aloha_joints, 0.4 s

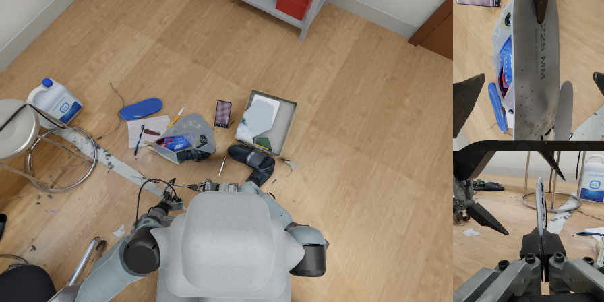R joints -62 71 -18 80 5 23 -38, 254 191 224, 8 99 -13, 99 -7 9, 2. L joints 123 -43 -26 -125 51 17 5, 253 245 225, 72 -18 -67, -68 3 -74, 99. Camera 33 6 1496, 30 0 -95, 3 -100 1
[2.140, -0.747, -0.446, -2.174, 0.887, 0.302, 0.087, 0.98, -1.086, 1.235, -0.323, 1.393, 0.085, 0.395, -0.670, 0.02]

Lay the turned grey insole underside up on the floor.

[2.143, -0.747, -0.447, -2.175, 0.887, 0.302, 0.087, 0.99, -1.091, 1.195, -0.356, 1.496, -0.728, 0.616, -0.239, 0.00]
